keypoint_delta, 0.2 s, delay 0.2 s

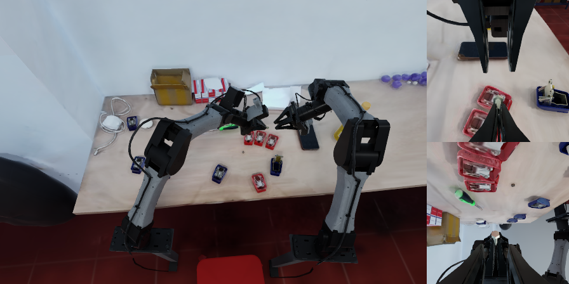R 248 704 522, -77 63 -2, 1 -2 -100, 25. L 190 718 522, 88 48 -1, 0 -2 -100, 4. Camera 849, -1 85 53, 100 1 0

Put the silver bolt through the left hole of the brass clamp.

R486512501500501494500501503 L500499500500501505500501496
